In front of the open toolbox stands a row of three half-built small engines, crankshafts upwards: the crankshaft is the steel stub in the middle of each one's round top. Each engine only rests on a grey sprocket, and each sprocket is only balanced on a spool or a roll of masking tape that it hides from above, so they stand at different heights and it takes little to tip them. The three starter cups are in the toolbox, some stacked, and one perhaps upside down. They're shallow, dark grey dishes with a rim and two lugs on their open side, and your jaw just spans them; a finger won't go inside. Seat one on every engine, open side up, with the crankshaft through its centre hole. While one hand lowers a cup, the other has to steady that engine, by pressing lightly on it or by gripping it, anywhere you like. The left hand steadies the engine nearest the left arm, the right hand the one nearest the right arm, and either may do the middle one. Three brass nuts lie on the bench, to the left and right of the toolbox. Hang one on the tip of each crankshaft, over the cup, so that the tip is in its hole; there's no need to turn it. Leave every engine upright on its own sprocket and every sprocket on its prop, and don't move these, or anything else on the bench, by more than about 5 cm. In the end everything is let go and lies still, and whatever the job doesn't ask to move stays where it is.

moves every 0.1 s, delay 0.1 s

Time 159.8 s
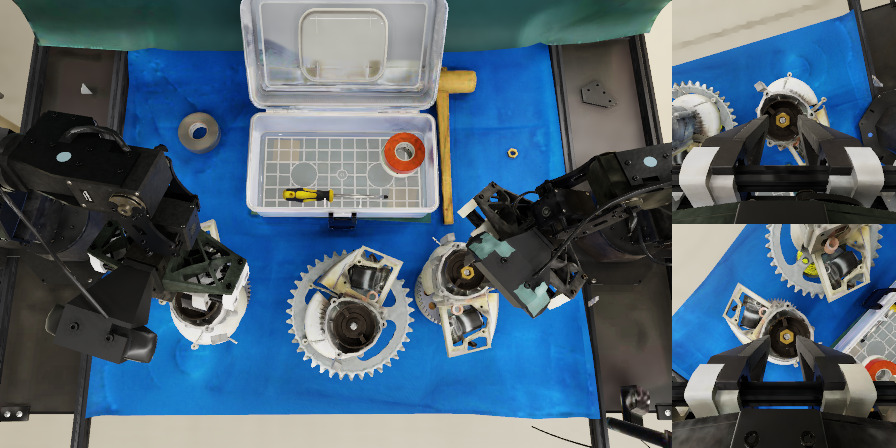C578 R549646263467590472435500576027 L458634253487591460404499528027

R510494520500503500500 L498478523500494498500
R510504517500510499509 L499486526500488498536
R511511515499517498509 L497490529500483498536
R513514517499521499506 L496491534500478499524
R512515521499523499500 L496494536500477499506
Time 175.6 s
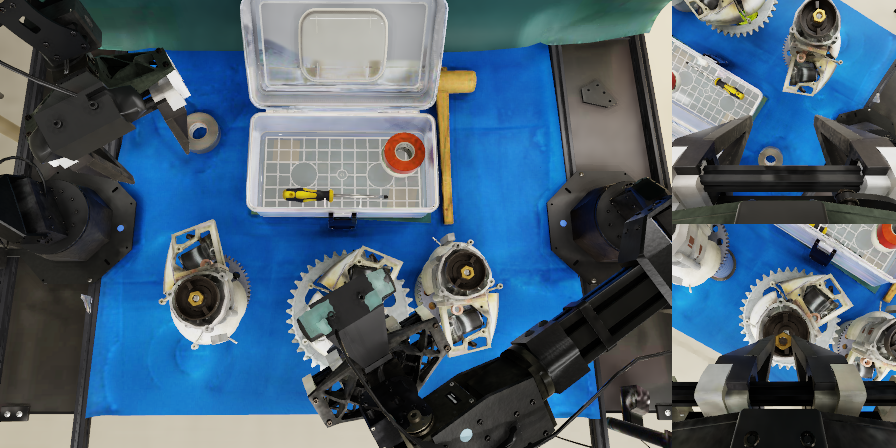C578 R509643245479591537586500550017 L452624291521591464414500450062

R499495506
R500493505
R500492505
R500491505
R500491504
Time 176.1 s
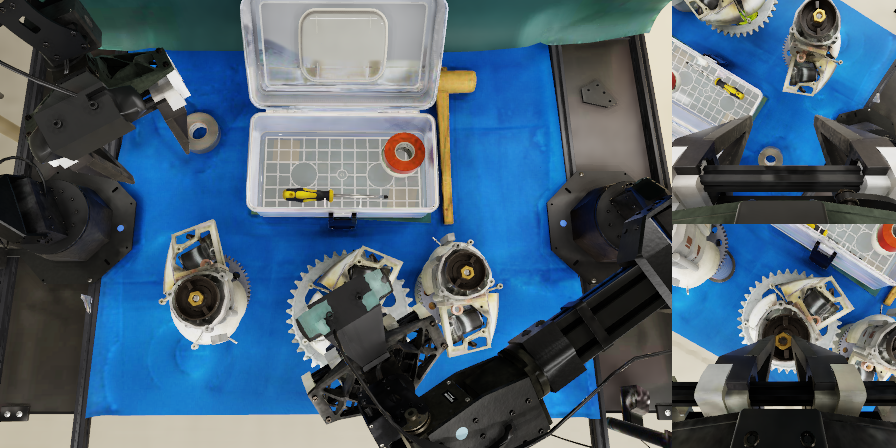C578 R509644246479590538586499551017 L452624291521591464414500450062

R500491504
R499490505
R500491504
R500490505
R500491505
R500492505
R500491505
R500491505
R500492505
R499492506
R500493507
R500492507
R500491506
R500492505
R500494505500500501490
R500497505
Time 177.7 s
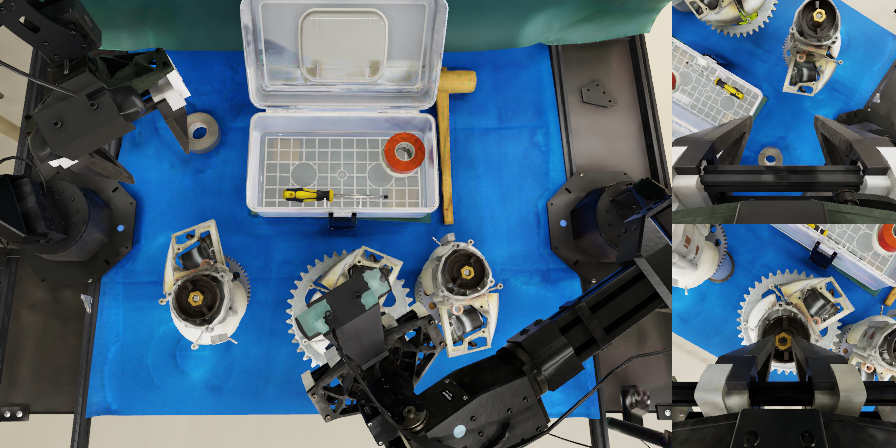C578 R508645246479590538586499551017 L452624291521591464414500450062

R501497505
R501496505
R500493505
R500492505
R500493505
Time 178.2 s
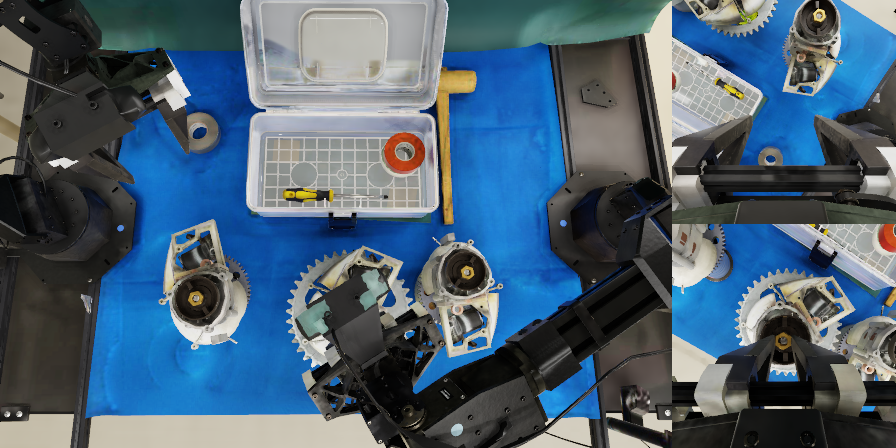C578 R509646246479590538586498552017 L452624291521591464414500450062

R500492505
R500492505
R500492505
R500493504
R500491505
R500492505
R500492505
R500492505
R500492505
R500492505500500501514
R500492505500500501511
R500492505500501501508
R500492505
R500493506
R499492504
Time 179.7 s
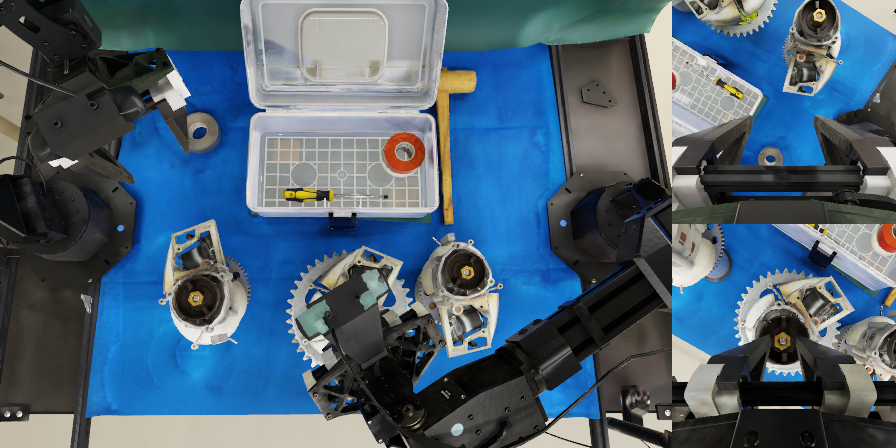C578 R509646246479590538586498552027 L452624291521591464414500450062

R499486504
R500480505
R500463505
R500449505
R510453517
R523462526500500501500
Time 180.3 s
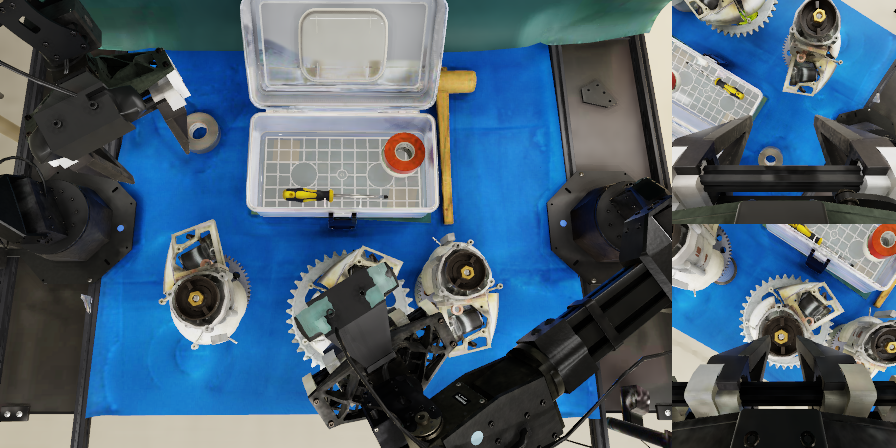C578 R510636247479590538586498552027 L452624291521591464414500450062

R529472532501500499536
R533479535501499498536
R533488533502499497523
R522492523501499498505
R522493522501499499500
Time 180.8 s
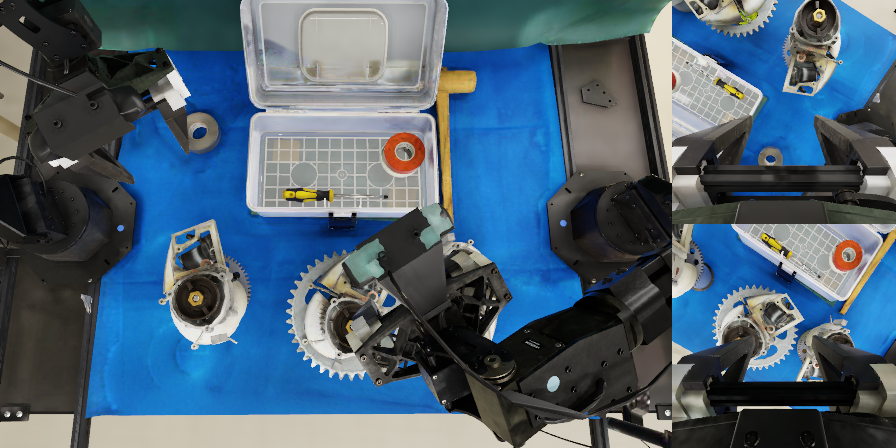C578 R522628258482590540585494553062 L452624291521591464414500450062

R526495526501499498500
R531493531501499498500
R521494523
R521495522
R526497525
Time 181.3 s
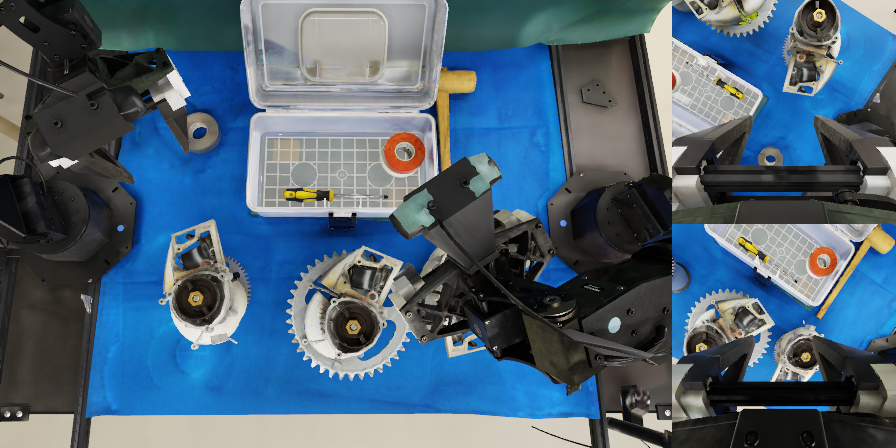C578 R532626268484590540583490554062 L452624291521591464414500450062

R530495530
R521496521
R521498521499500500500
R525499524499500501500
R529497529499501502500
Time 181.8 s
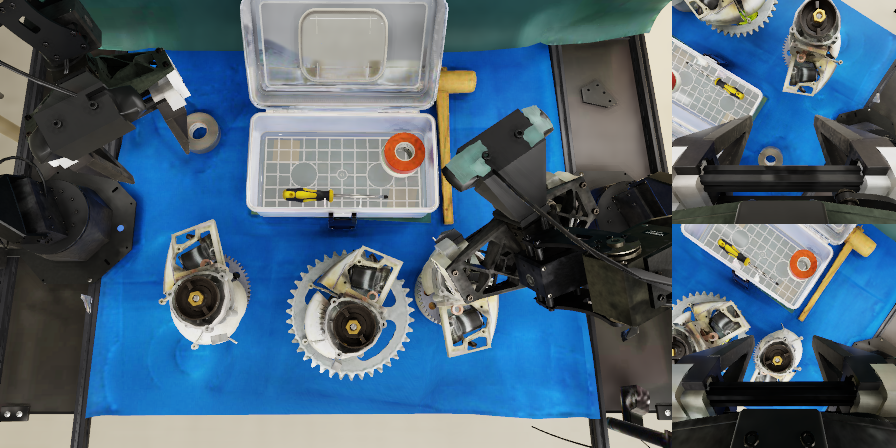C578 R543624277483590539583491555062 L452624291521591464414500450062

R520498521
R518500518499501501500
R517501518500501501500
R518500519500502502500
R515500516
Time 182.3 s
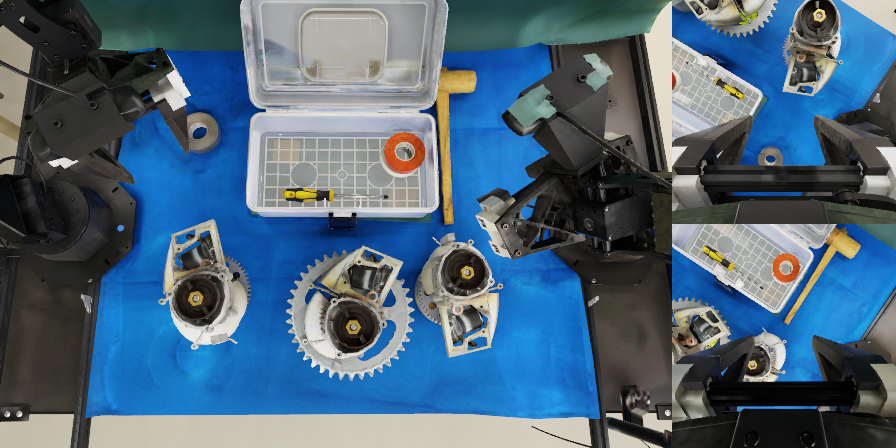C578 R553623286481590538584496554062 L452624291521591464414500450062

R512501513499501501500
R507502509
R505502507
R504502506501501500500
R505503507
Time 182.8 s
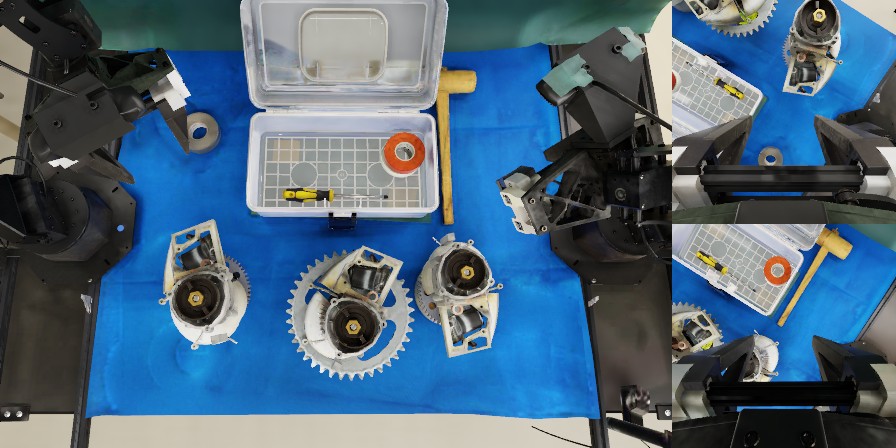C578 R558622290479590537585499553062 L452624291521591464414500450062

R504502507
R505502508500501500500
R504502508
R502502506
R499503503
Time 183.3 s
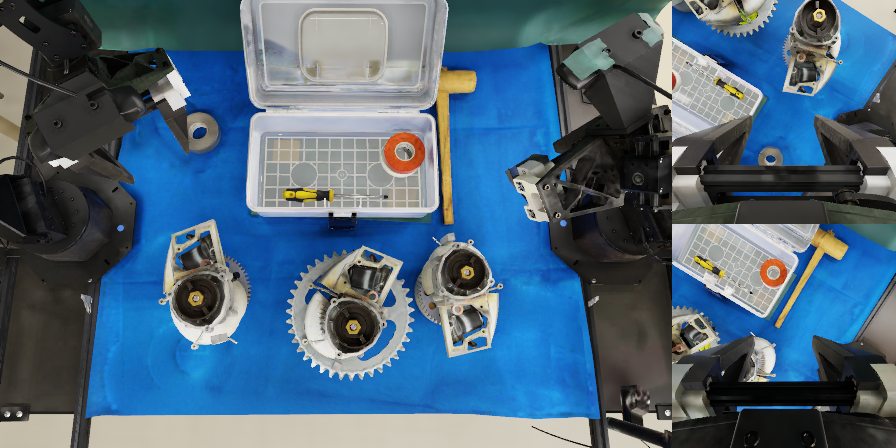C578 R560622293477590537586501551062 L452624291521591464414500450062

R498503501
R498503501
R498503501
R498504501
R498503501
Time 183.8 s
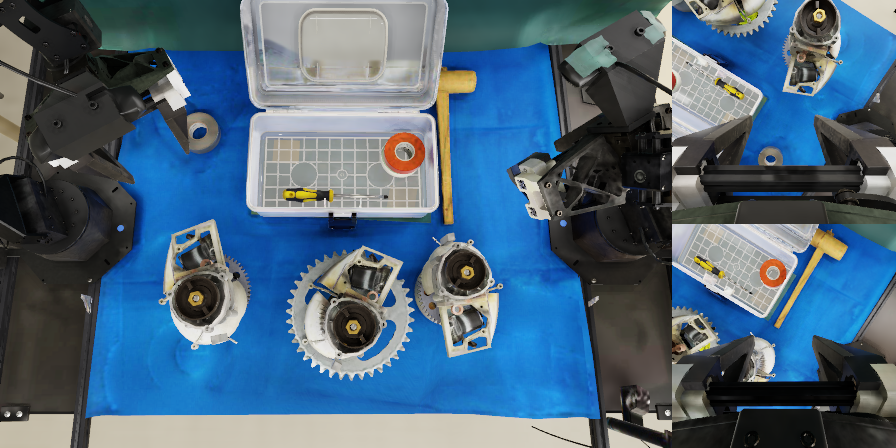C578 R560622293477590537586501551062 L452624291521591464414500450062

R498503501
R498503501
R498504501
R498503501
R498503501
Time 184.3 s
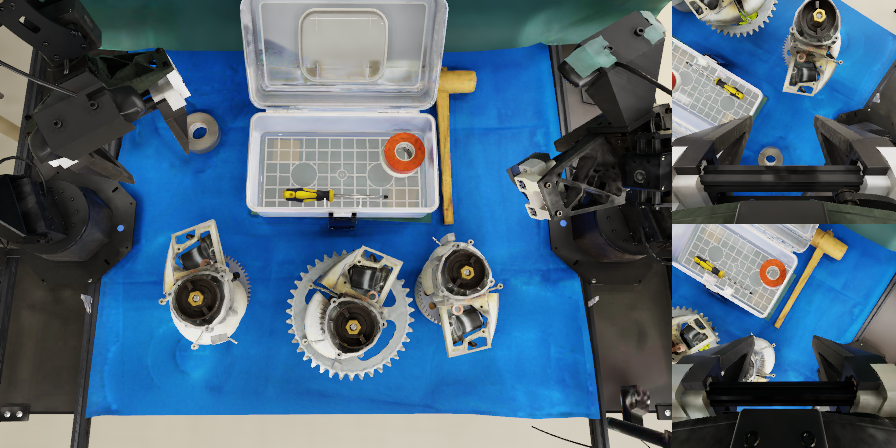C578 R560622293477590537586501551062 L452624291521591464414500450062

R497503500
R498503501
R498503501
R498503501
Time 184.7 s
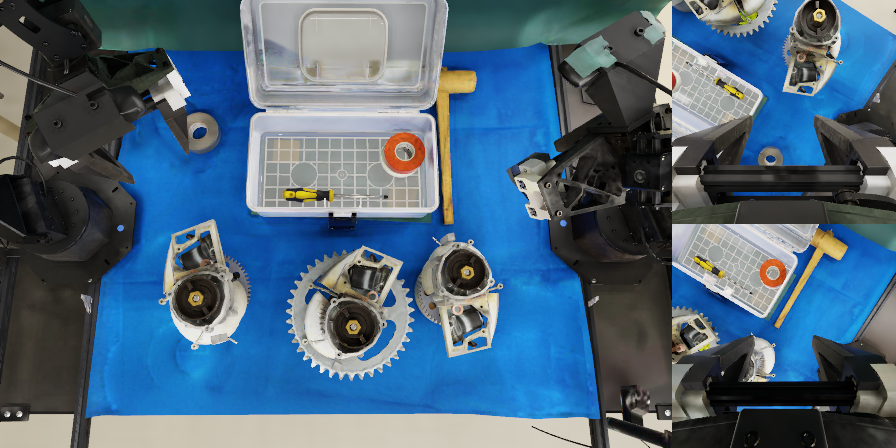C578 R560622293477590537586501551062 L452624291521591464414500450062

R498503501
R498502502
R498503501
R498503501
R498504501
R498503501
R498503501
R498503501
R498502501
R498503501
R498502501
R498503501
R498503501
done
